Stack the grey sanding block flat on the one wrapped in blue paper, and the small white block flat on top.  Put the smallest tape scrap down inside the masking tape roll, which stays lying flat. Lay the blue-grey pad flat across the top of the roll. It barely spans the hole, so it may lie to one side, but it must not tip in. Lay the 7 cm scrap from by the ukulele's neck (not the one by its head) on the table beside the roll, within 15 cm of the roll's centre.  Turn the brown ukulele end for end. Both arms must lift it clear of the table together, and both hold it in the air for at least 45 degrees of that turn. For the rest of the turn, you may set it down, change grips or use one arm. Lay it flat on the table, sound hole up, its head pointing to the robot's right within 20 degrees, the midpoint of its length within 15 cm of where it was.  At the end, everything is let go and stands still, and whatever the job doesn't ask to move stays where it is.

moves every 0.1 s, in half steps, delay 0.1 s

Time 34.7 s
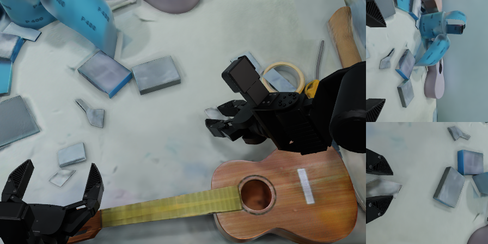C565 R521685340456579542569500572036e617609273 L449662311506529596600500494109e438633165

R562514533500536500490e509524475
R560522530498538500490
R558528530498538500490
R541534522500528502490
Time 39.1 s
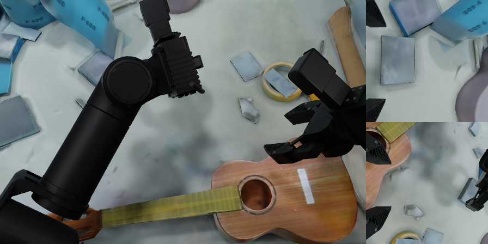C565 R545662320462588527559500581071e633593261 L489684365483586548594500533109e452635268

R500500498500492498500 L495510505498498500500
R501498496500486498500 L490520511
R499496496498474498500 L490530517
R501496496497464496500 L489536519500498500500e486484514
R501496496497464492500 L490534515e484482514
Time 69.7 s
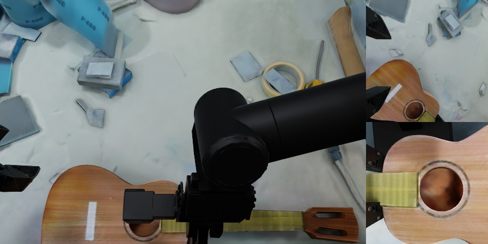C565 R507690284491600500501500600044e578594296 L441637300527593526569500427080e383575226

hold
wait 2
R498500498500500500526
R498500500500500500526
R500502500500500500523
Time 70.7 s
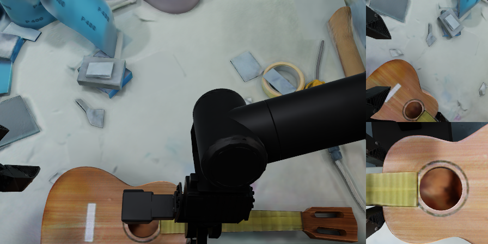C565 R506691283490600500501500600068e578594296 L441637300527593526569500427080e383575226

hold
R506492499
R508486499
R512460504
R516436504
R517414510
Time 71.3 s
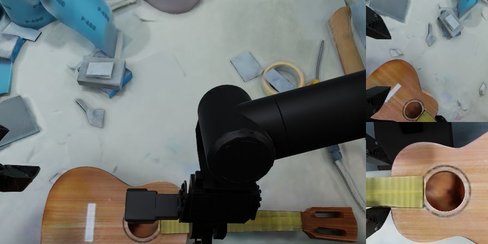C565 R508686282491600499501501600069e580590296 L441637300527593526569500427080e383575226

R517404510
R530410518
R543420522e546426488
R540444518e540440485
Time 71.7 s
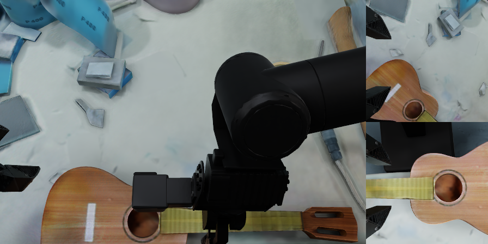C565 R513669283490600499501501600069e586579296 L441637300527593526569500427080e383575226

R532462518
R519484509
R505492505
hold
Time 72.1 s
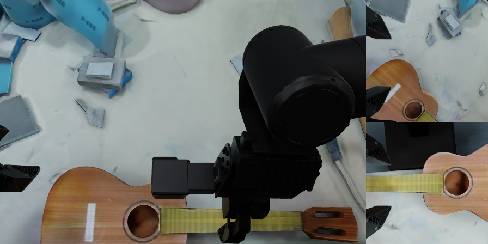C565 R519662286490600500501500600069e592572294 L441637300527593526569500427080e383575226

hold
hold
hold
hold
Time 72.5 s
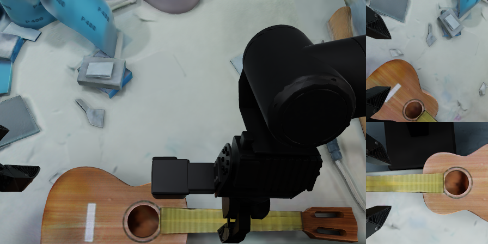C565 R518662286490600500501500600069e592572294 L441637300527593526569500427080e383575226

hold
hold
hold
hold
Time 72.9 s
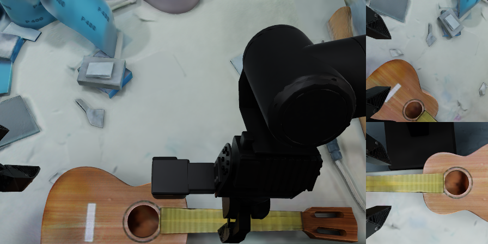C565 R519662286490600500501500600069e592572294 L441637300527593526569500427080e383575226

hold
hold
hold
hold
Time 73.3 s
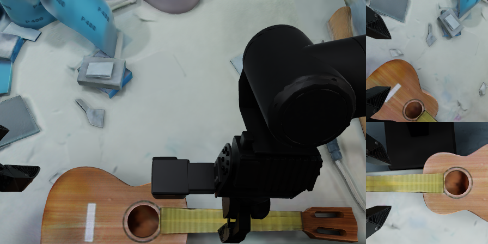C565 R519662286490600500501500600069e592572294 L441637300527593526569500427080e383575226

done
